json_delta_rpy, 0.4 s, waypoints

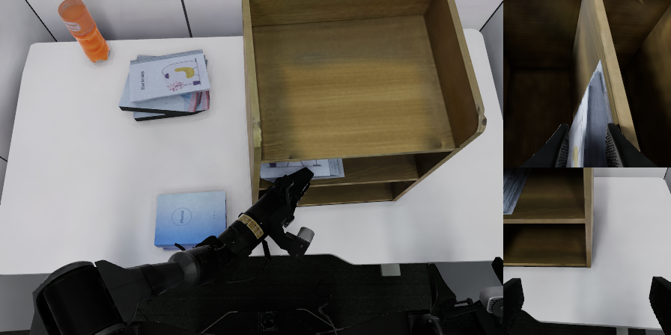R 101 -300 259, 86 7 -50, 6 -100 -2, 99. L 277 -61 196, 67 -71 -22, -20 11 -97, 27. Camera 46 31 957, 32 1 -95, -3 -100 -2

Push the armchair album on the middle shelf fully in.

{"left": {"position": {"x": 5.9, "y": -0.3, "z": 4.7}, "rotation": {"roll": -0.8, "pitch": -1.0, "yaw": 0.5}, "grip": 0.26}}
